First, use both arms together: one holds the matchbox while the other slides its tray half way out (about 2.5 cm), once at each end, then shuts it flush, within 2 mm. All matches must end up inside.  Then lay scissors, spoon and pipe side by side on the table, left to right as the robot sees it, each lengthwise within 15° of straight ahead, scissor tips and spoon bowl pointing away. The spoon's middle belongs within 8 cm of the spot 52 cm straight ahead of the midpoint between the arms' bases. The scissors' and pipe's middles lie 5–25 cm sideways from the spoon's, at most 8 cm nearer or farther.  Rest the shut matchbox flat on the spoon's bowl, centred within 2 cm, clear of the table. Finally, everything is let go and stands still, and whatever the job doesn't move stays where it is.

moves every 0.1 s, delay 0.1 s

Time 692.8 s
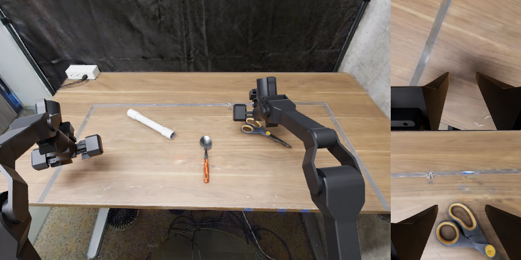C548 R550644404502571570600501497075 L397645354488594532594501533043

hold
hold
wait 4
R501506500499501500500
R499513500497501500500
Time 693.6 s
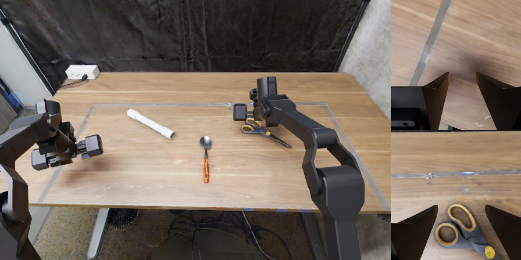C548 R551644404502571570600501497075 L397645354488594532594501533043

R500514501496501500500
R499514500496500500500
R500508500
R499509500
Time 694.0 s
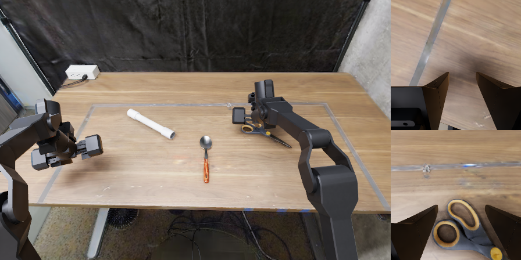C548 R550651404502575566600500496075 L397645354488594532594501533043

R500509501499500500500
R500508501
R500507502
R500507504
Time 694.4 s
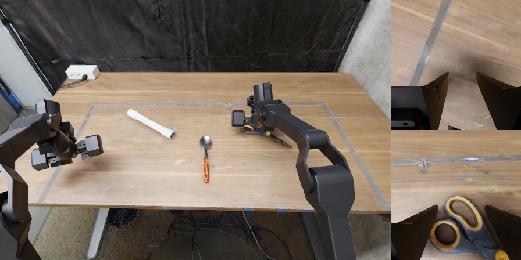C548 R550654404502576565600500496075 L397645354488594532594501533043

R500506502
R500505503
R500506503
R499505503
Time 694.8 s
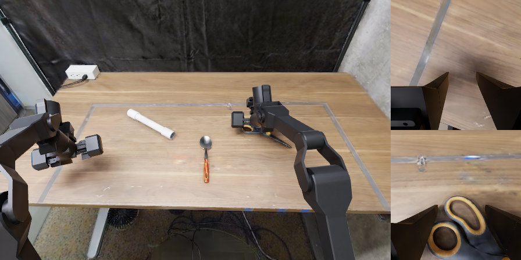C548 R550656405502576565600500496075 L397645354488594532594501533043

R501503501
hold
R500502500499500500492
R500502500499500500492
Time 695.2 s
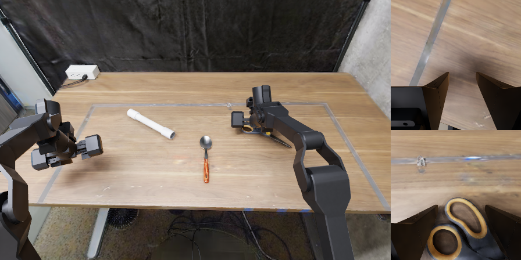C548 R550656406501575566600501497069 L397645354488594532594501533043

R500501500499500500485
R502502499500501500485
R501502500500501500485
R502503499499500500485
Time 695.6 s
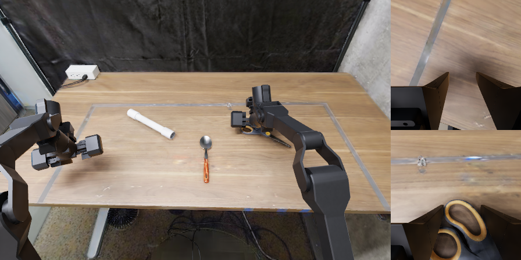C548 R550656406502575566600501496055 L397645354488594532594501533043

R500502499499500500485
R500501499500500500485
R501503500500500500492
R501502499499500500492
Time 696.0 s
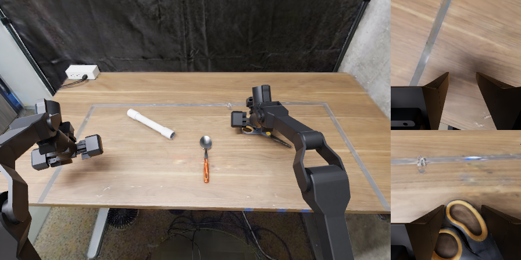C548 R550656406502575566600501496054 L397645354488594532594501533043

R501496497499500500492
R500492495
R500489494
R500485495
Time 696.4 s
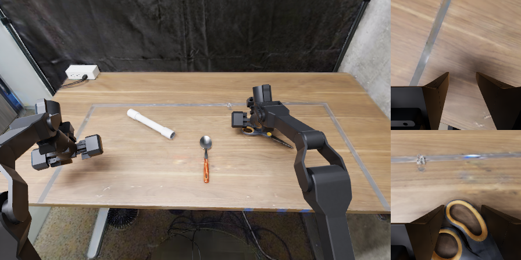C548 R550655404502576565600501496054 L397645354488594532594501533043

R501486496
R500493498
R499498499
hold
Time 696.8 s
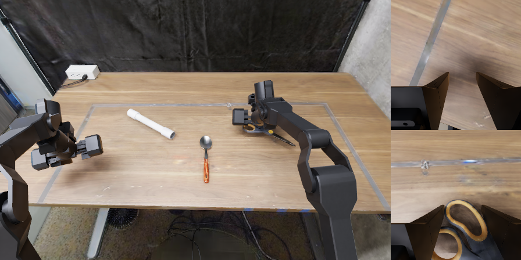C548 R550651403502576565600501496054 L397645354488594532594501533043

hold
hold
R500498500
hold
hold
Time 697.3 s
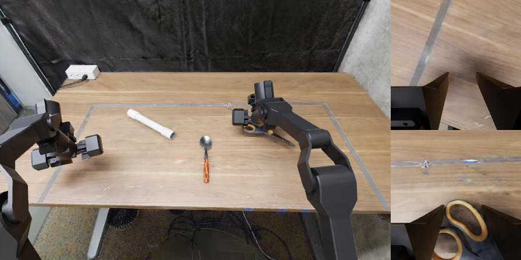C548 R550651403502576565600501496054 L397645354488594532594501533043

hold
R491499500500499500490
R465497497500494500490
R431495491501488500490
R399496481500481500490
R379494469500477500490
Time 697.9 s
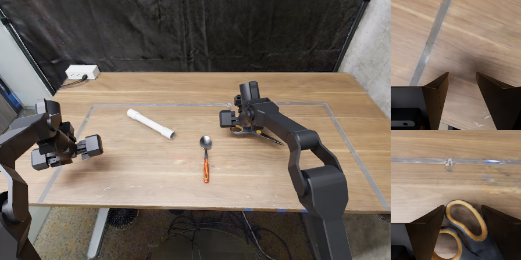C548 R526650400492576565599501511054 L397645354488594532594501533043

R370492455500475500490
R369492441500474500490
R376492432500474500490
R390492428500476500490
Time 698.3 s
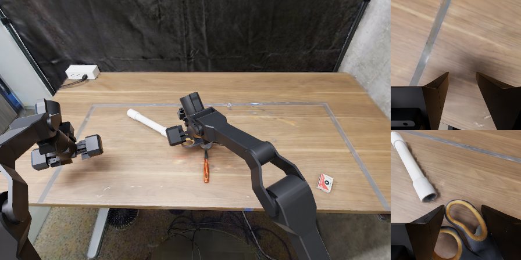C548 R475647377470576558589501545054 L397645354488594532594501533043

R411493431500479500490
R436495443500484500490
R463496465500491500490
R486498486500497500490
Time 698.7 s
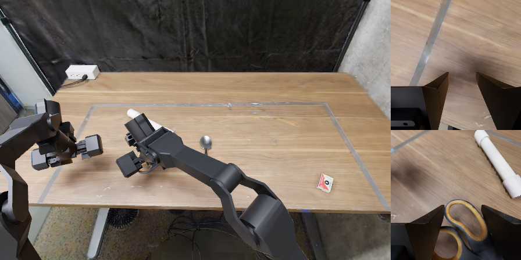C548 R447645354457576549576501565054 L397645354488594532594501533043

R499500498
R502501501
hold
hold
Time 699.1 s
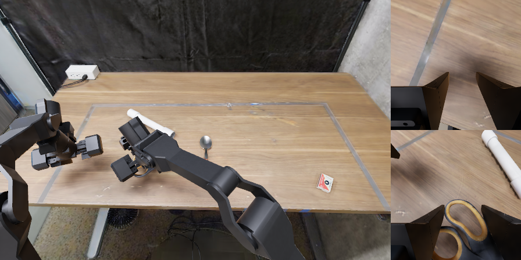C548 R446645354457576549576501565054 L397645354488594532594501533043

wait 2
R498505501
R498511504
R497510502
R498510503
R496511503
R497509502
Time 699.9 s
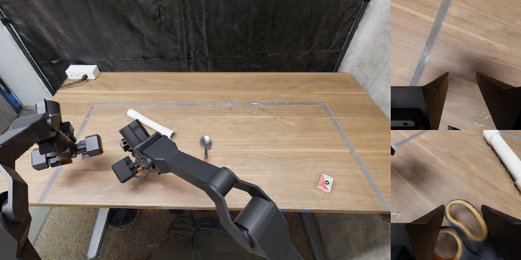C548 R445649355457576549576501565054 L397645354488594532594501533043

R497510502
R497509504
R497508503
R497509502
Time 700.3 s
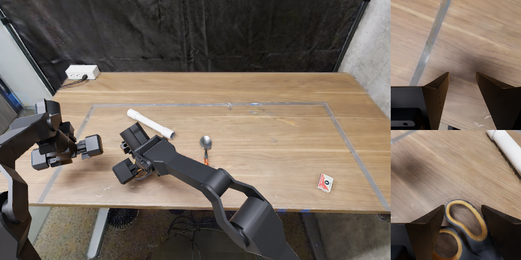C548 R445653356458576549576501565054 L397645354488594532594501533043

R497509502
R498508503
R498507502
R498508502
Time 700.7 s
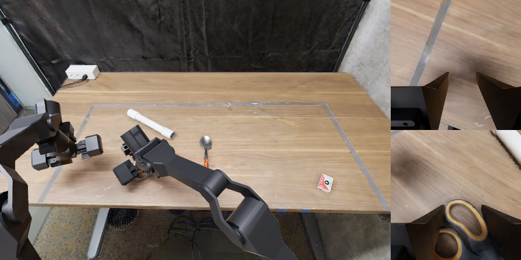C548 R444656357458576549576501565054 L397645354488594532594501533043

R499505501
R500503499
R500504499500500500518
R500504499500500500518
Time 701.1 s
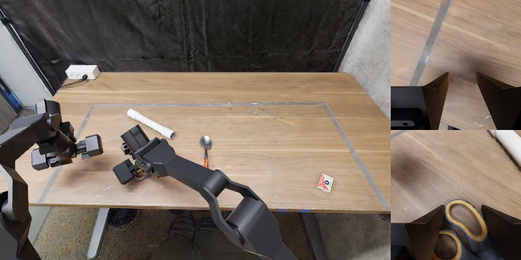C548 R444656358457575550577501564058 L397645354488594532594501533043

R501504499499499499513
R499504497
R499503498
R500504499
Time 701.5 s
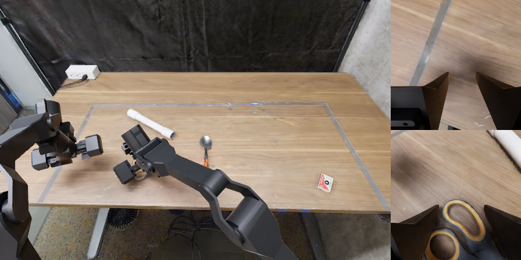C548 R444656358457575550576501564071 L397645354488594532594501533043

R500504499
R501498497
R503493495
R504490494
R502491497
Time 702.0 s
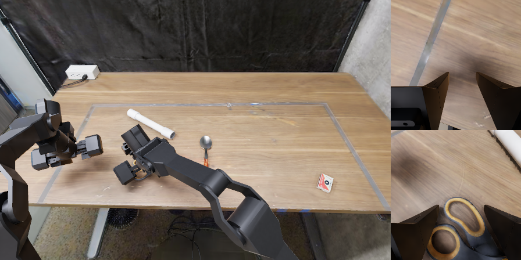C548 R445654357457576549576501565071 L397645354488594532594501533043

R502492497500500500492
R503491496500500500492
R502495496500500500494
R500497499500500500495
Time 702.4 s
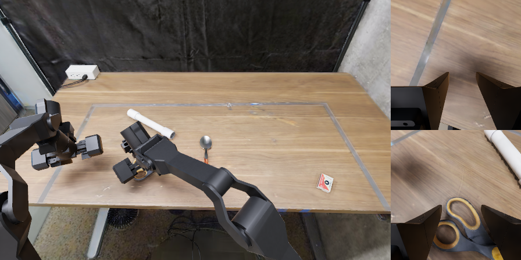C548 R446650356457576550576501565059 L397645354488594532594501533043

hold
hold
hold
hold
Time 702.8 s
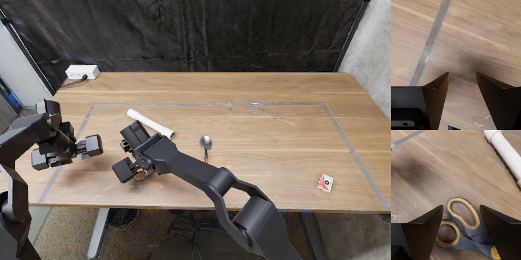C548 R445650356457576549576501565057 L397645354488594532594501533043

hold
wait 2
R505499503500501500500
R523497513499505500500
R547495524498510499500
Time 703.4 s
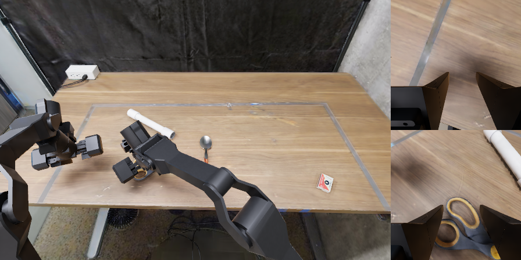C548 R447650356458576549577501564057 L397645354488594532594501533043

R572494534498516499500
R593493536497520499500
R611492533496523498500
R626492524495526498500
